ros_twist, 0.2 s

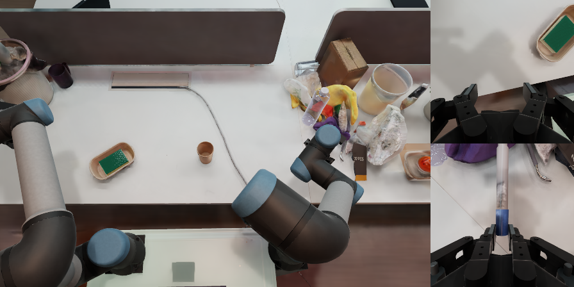R 350 -453 72, 18 -19 -96, -73 -69 0, 17. L 319 609 280, 0 0 -100, -23 -97 0, 64. Camera -135 -28 1206, 44 -1 -90, -3 -100 0

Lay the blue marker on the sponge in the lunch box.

right_twist: {linear: {x: -0.032, y: 0.169, z: 0.138}, angular: {x: 0.02, y: 0.00, z: 0.36}}
right_gripper: {position: 0.000}
left_twist: {linear: {x: 0.000, y: 0.000, z: 0.000}, angular: {x: 0.00, y: 0.00, z: 0.00}}
left_gripper: {position: 0.064}
